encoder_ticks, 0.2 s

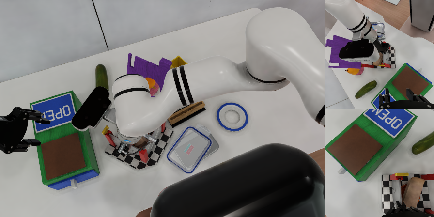R joints 91 111 -147 -61 -104 -67 220, 314 72 103, 13 11 -99, 66 -75 0, 4. L joints -36 -69 87 80 90 99 -62, 359 239 266, 11 -44 -89, -60 68 -41, 46. Camera 99 56 767, 38 -15 -91, -36 -93 0
3089,3315,371,1351,867,1286,4545,4,1641,1259,3034,2956,3070,3176,1343,46

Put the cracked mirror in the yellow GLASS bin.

3109,3285,394,1323,886,1256,4555,0,1641,1259,3034,2956,3070,3176,1343,46
